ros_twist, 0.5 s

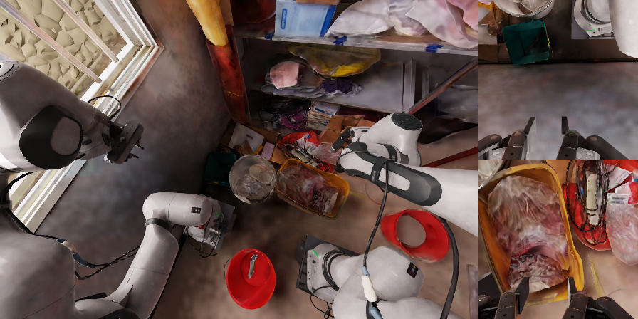R 419 -254 578, -4 7 -100, 90 -42 -7, 49. L 136 504 895, 1 18 -98, -100 2 0, 34. Camera 76 -5 1346, 28 27 -92, 34 -93 -17

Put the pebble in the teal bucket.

right_twist: {linear: {x: 0.000, y: 0.000, z: 0.000}, angular: {x: 0.00, y: 0.00, z: 0.00}}
right_gripper: {position: 0.050}
left_twist: {linear: {x: -0.120, y: 0.095, z: 0.189}, angular: {x: 0.08, y: -0.01, z: 0.00}}
left_gripper: {position: 0.033}
